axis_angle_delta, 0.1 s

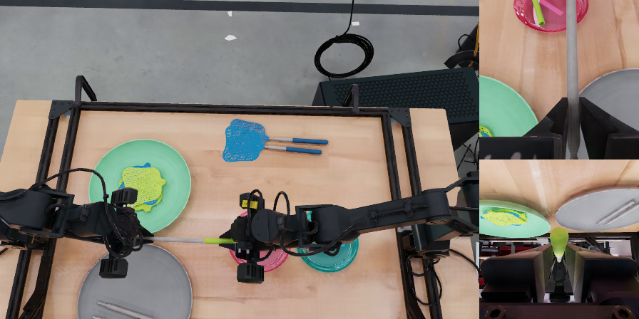R -22 0 140, 1 79 -62, -100 1 1, 12. L -20 165 143, -1 -66 -75, -100 2 -1, 9. Camera -189 -28 1021, 37 0 -93, 2 -100 1

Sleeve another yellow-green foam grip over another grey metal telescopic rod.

right position: 0.1 0.8 0.0; rotation: 0.35 0.88 -0.31 0.4; gripper: 0.0
left position: 0.1 -0.3 0.0; rotation: -0.60 -0.65 -0.48 0.4; gripper: 0.0
